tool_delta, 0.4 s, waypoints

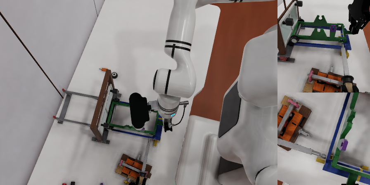R 90 871 240, 5 100 -1, -12 1 99, 14. L 7 879 52, 22 66 72, 97 -9 -21, 13. Camera 949, 0 93 37, 100 0 0

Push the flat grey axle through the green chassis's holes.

R503501492501496501486 L500500500500500500487
